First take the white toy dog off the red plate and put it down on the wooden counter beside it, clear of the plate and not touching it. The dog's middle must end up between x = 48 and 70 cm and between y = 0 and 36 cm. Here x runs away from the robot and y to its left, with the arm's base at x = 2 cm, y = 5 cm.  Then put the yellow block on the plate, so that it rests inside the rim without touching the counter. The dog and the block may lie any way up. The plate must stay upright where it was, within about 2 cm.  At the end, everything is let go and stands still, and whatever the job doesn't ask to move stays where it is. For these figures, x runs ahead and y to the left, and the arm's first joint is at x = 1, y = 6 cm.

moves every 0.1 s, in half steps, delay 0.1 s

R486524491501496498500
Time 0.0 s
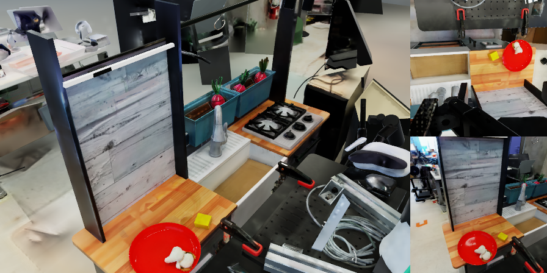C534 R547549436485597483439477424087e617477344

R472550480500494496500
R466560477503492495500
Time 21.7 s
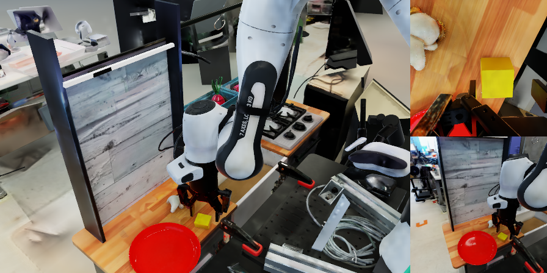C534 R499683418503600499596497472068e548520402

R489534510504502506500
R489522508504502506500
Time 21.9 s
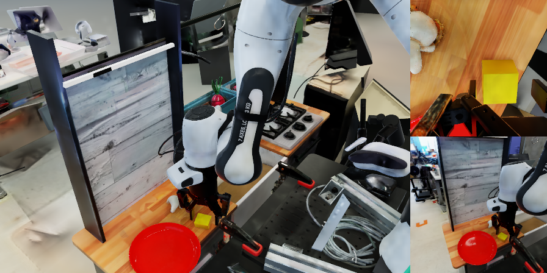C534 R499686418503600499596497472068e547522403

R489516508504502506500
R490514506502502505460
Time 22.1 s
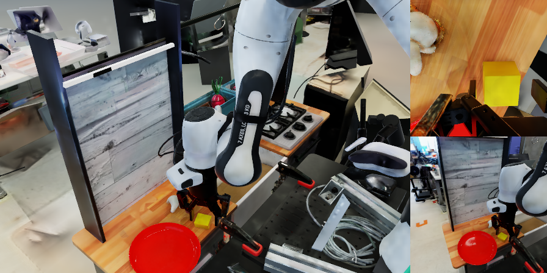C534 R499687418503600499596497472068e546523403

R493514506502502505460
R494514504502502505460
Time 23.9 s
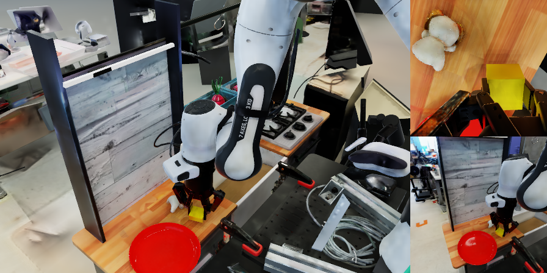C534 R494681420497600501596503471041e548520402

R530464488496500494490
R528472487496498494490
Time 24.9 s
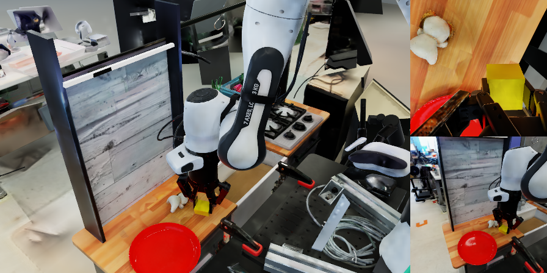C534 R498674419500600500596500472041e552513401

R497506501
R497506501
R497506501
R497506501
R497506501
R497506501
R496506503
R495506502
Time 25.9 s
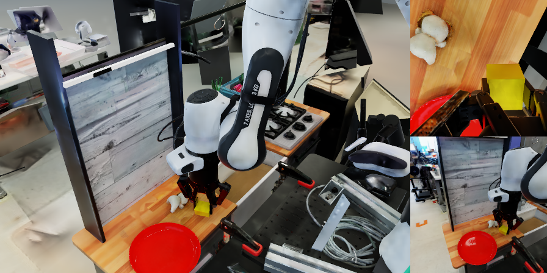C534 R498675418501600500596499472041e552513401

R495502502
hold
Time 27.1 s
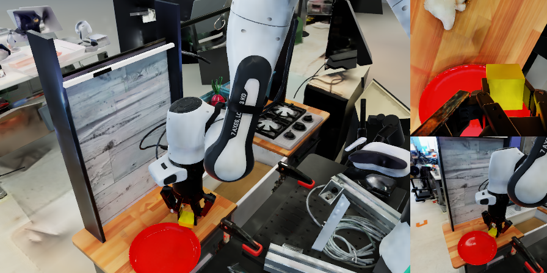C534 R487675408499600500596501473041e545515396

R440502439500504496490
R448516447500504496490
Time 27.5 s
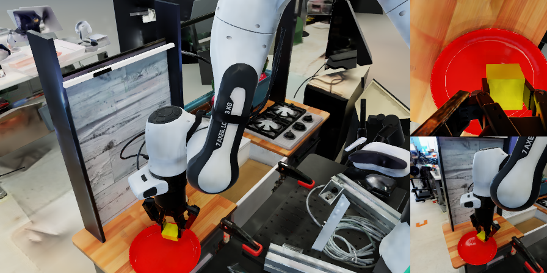C534 R477676398499600500596501473041e540517391

R479528479502506496490
R488530492
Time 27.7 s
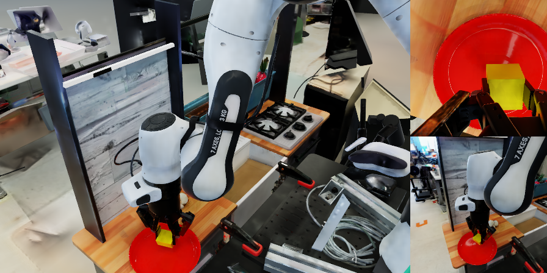C534 R474678394499600499596501473041e538519390

R495530502
R497528505
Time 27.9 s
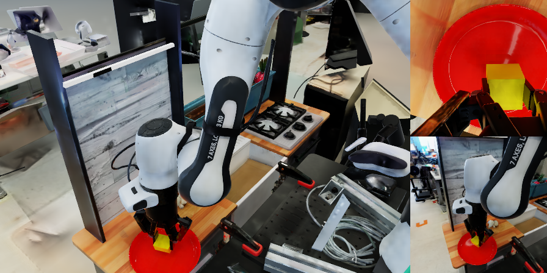C534 R473680393499600499596501473041e537521390

R497524505
R498522504
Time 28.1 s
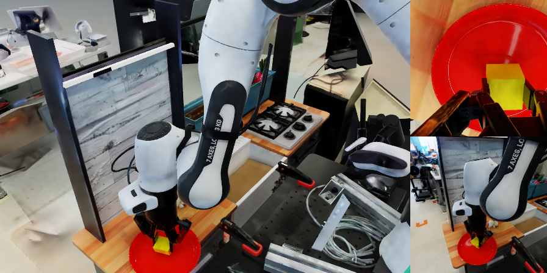C534 R473682393499600499596500472041e536523390

R498520504
R500520504
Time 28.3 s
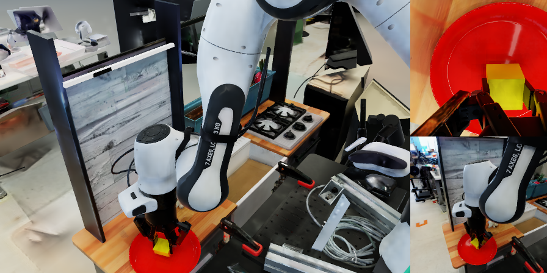C534 R473683393500600499596500472041e535524390

R499520506
R499518506
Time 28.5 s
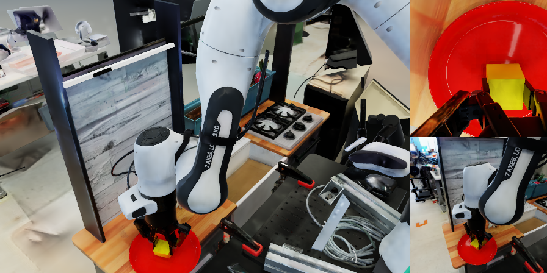C534 R473685393500600499596500472041e535525390

R499514506503502499524
R498508504502502501524
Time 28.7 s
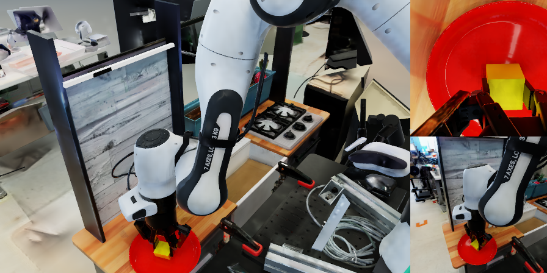C534 R473686393500600499596499472041e534526390

R498504504502502501524
R500502504502502501518
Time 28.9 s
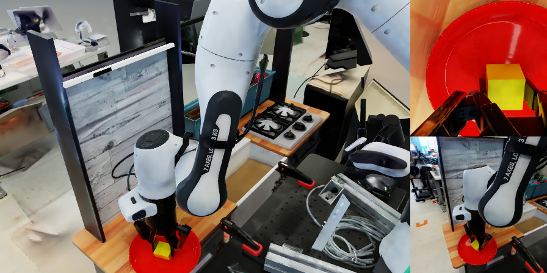C534 R473687393500600499596499472051e534527390

R500502504502502501509
R500502504
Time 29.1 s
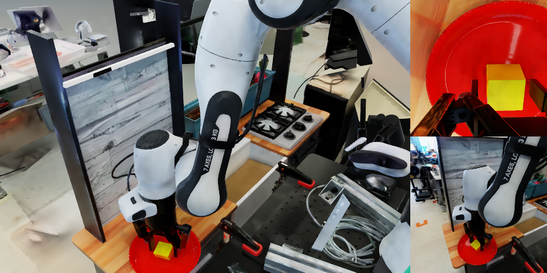C534 R473687393500600499596499472064e534527390

hold
hold
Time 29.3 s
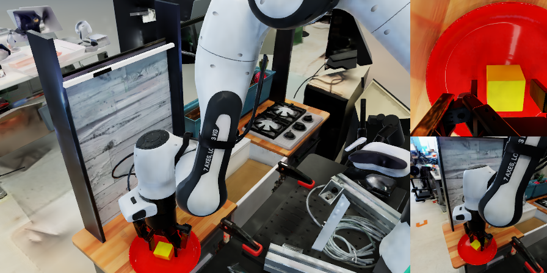C534 R473687393500600499596499472065e534527390

hold
hold
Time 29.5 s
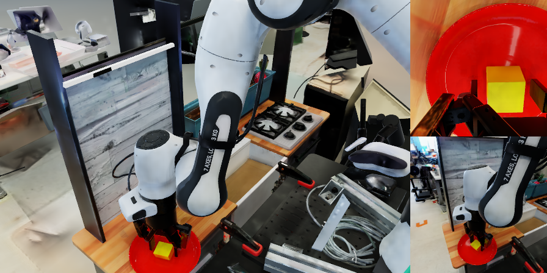C534 R473687393500600499596500471065e534527390

hold
hold
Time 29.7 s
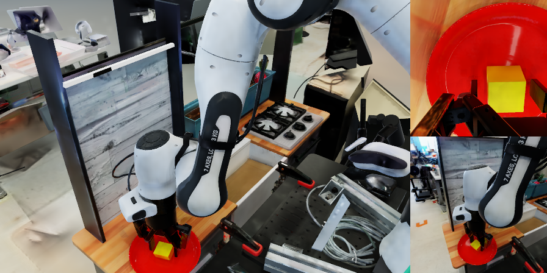C534 R473687393500600499596500471065e534527389

hold
hold
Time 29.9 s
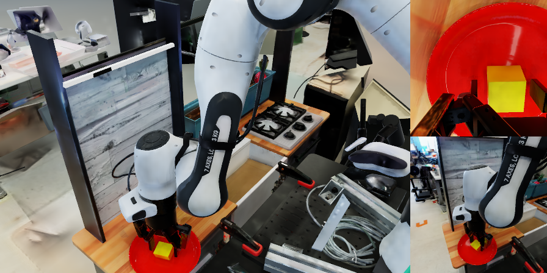C534 R473687393500600500596500471065e534527389

hold
hold
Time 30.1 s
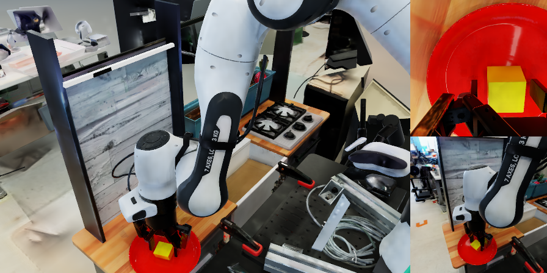C534 R473687394500600500596500471065e534527389

hold
R500472500
R500446500
R504404497
R513368491
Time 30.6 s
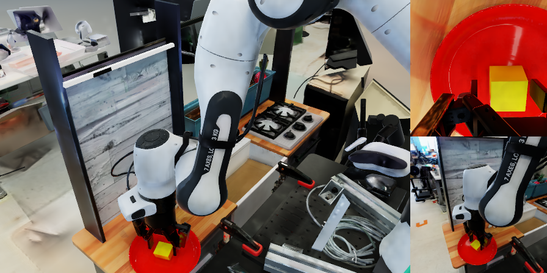C534 R471685394499600500596501471065e534526389

R533344482
R550332477499500493500
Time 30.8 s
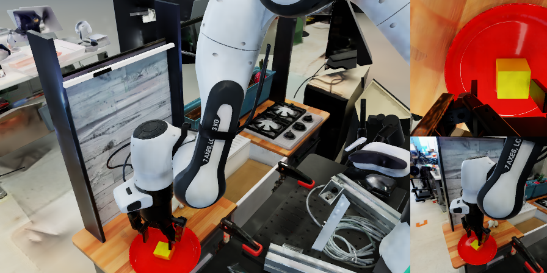C534 R469678394497600500596503471065e537521389

R554372479500500491500
R554416484498498490500
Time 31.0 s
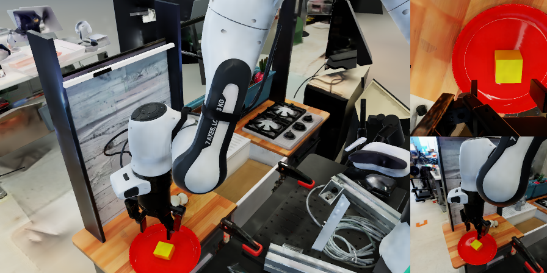C534 R469667393496600501596504471065e541513388

R549456485498498490500
R539480487495498491500
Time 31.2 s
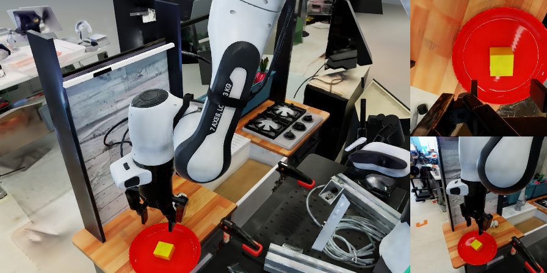C534 R471661393497600502596504471065e544508386

R532488489495498491500
R527486490496498494500
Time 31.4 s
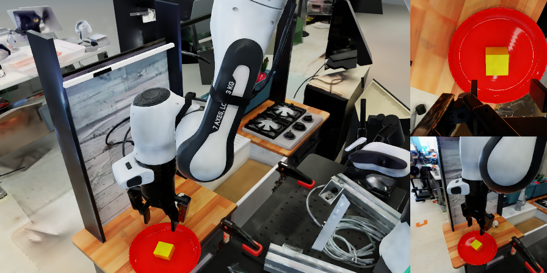C534 R473661392498600501596503471065e545507386

R520484494
R512484497
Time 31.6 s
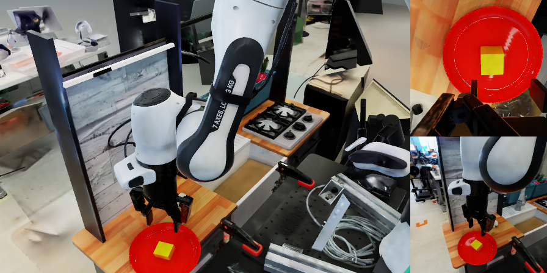C534 R474661391499600500596501471065e546506386

R507488499
R503494499
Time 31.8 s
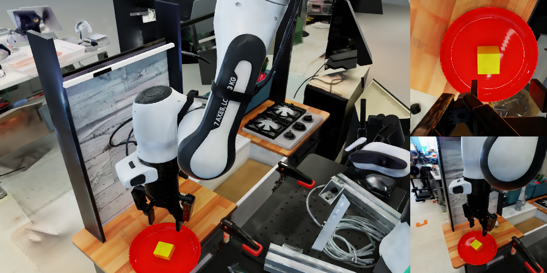C534 R476660391500600500596500471065e547505386

hold
hold
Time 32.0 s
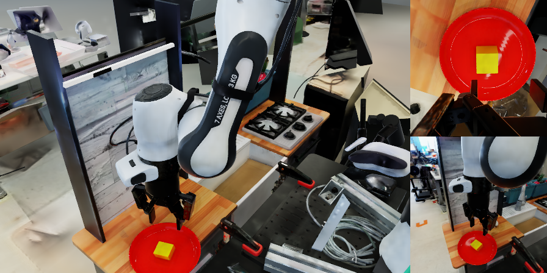C534 R476659391500600500596500472065e547504386

R497504501
R497504501
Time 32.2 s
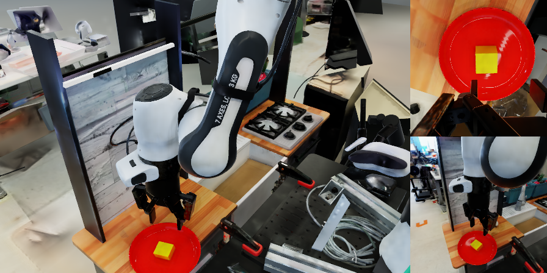C534 R476659391500600500596500472065e547504386

R497504501
R497504501
R497504501
R497504501
R497504501
R497504501
R496504500
R496504500
R496504500
R496504500
R495504502
R495502502
R495502502
R496502503
hold
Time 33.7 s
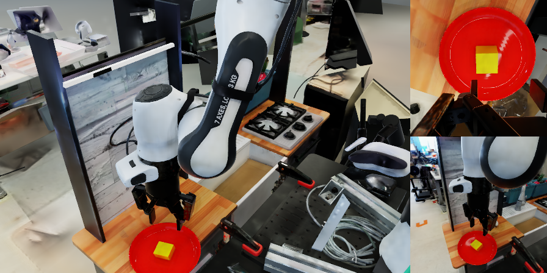C534 R476659391500600500596500471065e547505386

hold
hold
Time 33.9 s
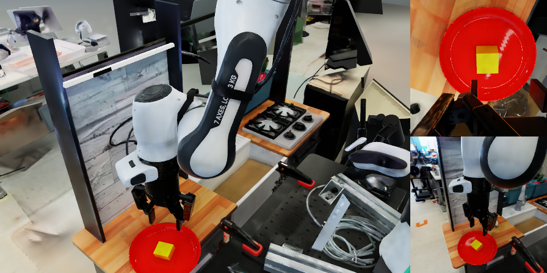C534 R476659391500600500596500471065e547505386

hold
hold
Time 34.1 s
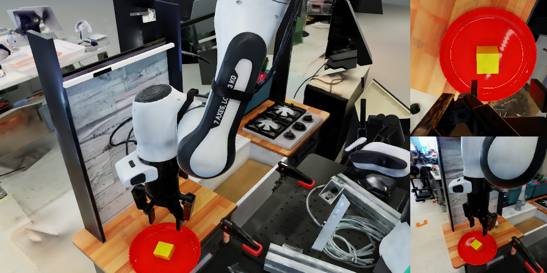C534 R476659391500600500596500471065e547505386

hold
hold
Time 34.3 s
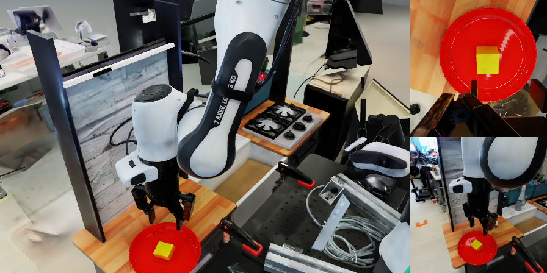C534 R476659391500600500596500471065e547505386

hold
hold
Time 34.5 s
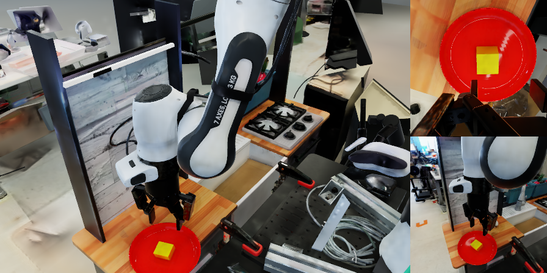C534 R476659391500600500596500471065e547505386

hold
hold
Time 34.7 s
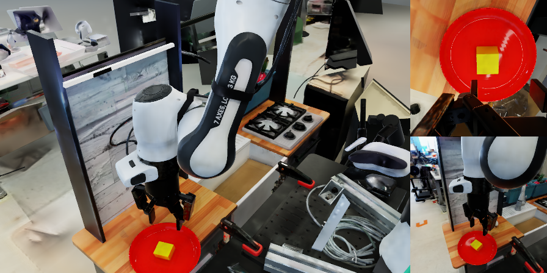C534 R476659391500600500596500471065e547505386

hold
hold
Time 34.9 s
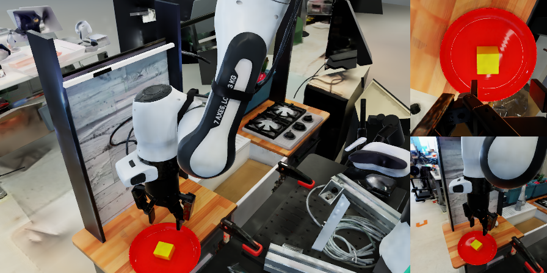C534 R476659391500600500596500471065e547505386

done
